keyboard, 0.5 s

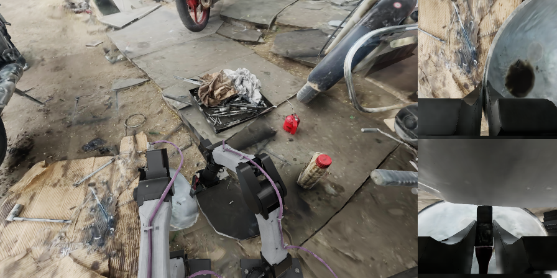R -54 762 344, -34 92 -21, 53 1 -85, 24. L -225 605 266, -56 71 43, 83 51 24, 4. Camera 763, 0 77 64, 100 -1 0

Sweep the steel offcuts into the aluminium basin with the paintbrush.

R> d55 r23 w4 k1 e15 x24 L> x4
